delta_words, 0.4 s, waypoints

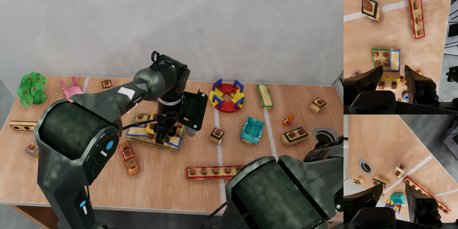R 325 616 290, 4 92 40, -78 28 -57, 53. L -8 626 399, -3 100 0, -25 -1 -97, 52. Camera 712, 0 81 58, 100 0 0

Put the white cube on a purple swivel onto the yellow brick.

R right 11 down 37 near 24 tipaway 6 cw 26 tipleft 18 open 1 L right 0 open 1
